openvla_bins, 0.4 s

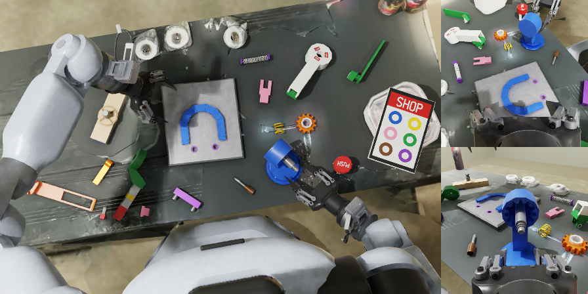R 188 64 1454, -63 -52 59, 69 -71 11, 47. L -119 -99 1360, 56 27 78, -23 96 -16, 81. Camera 1500, 0 -16 -99

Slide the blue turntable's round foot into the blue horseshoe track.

117 119 134 128 128 128 132 128 128 128 128 128 128 229
